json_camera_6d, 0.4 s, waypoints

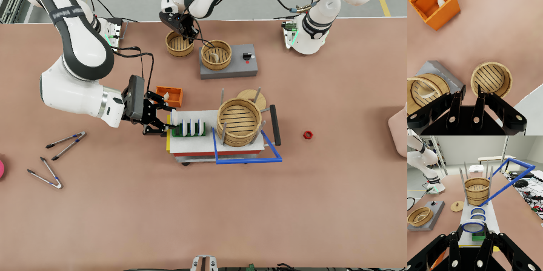R -101 -56 734, 80 16 57, 5 94 -33, 60. L -75 -456 1062, 2 35 94, -73 -63 25, 36. Camera 933, -2 -35 -94
{"right": {"position": [-0.101, -0.056, 0.734], "rotation": [0.594, -0.290, -0.750, 0.045, 0.943, -0.329], "gripper": 0.060}, "left": {"position": [-0.075, -0.456, 1.062], "rotation": [-0.682, 0.691, -0.242, -0.731, -0.634, 0.250], "gripper": 0.036}}

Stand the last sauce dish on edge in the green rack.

{"right": {"position": [-0.092, -0.037, 0.742], "rotation": [0.562, -0.306, -0.768, 0.038, 0.938, -0.345], "gripper": 0.020}, "left": {"position": [-0.073, -0.456, 1.059], "rotation": [-0.681, 0.690, -0.244, -0.732, -0.634, 0.250], "gripper": 0.036}}
